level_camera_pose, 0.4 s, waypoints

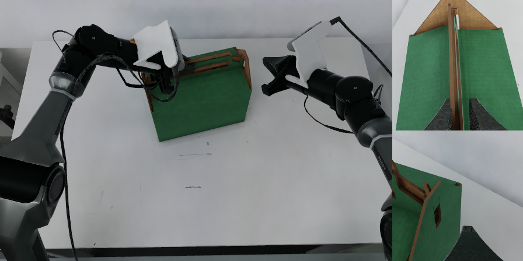R 150 642 458, -55 47 69, 79 1 62, 0. L -28 628 440, 77 60 22, 24 5 -97, 15. Camera 850, -1 91 42, 100 1 0
R538661364445547569579501562000 L493657360577560522524505403015

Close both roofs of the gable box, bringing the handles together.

L496658363576560524526506404015
